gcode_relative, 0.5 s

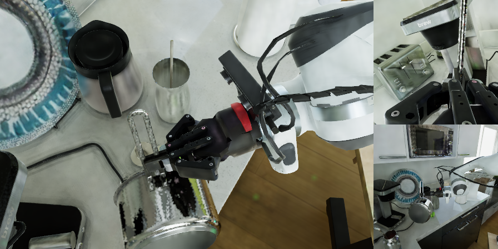R 689 15 268, 91 40 -11, 33 -86 -39, 4. Camera 626 188 745, 3 -45 -89, -100 -7 0

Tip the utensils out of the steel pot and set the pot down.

G91 G1 X-49.7 Y-34.5 Z-1.8 A-12.8 B-5.4 C4.8 S0.0
